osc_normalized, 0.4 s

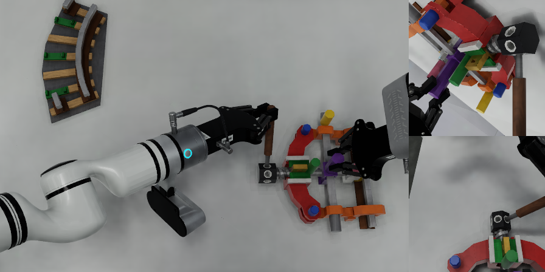R 331 -193 102, 0 52 -85, 100 1 1, 18. L 401 -85 123, 49 -79 -36, 62 61 -49, 12. Camera 110 14 790, 35 0 -93, 0 -100 0

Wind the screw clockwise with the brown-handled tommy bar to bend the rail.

[-0.005, -0.004, 0.000, 0.000, 0.000, 0.000, 1.00, -0.040, 0.003, -0.055, -0.004, -0.002, -0.001, 1.00]
